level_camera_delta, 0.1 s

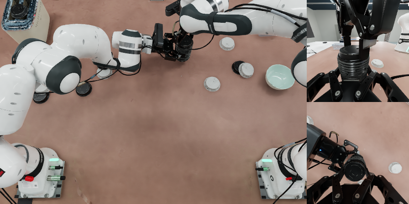R 138 870 646, 0 100 -1, 81 0 59, 75. L 145 932 648, 97 22 1, 1 0 -100, 84. Camera 1034, -1 93 36, 100 1 0

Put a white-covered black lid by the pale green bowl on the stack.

R501501503501500501460 L500500500500500500489
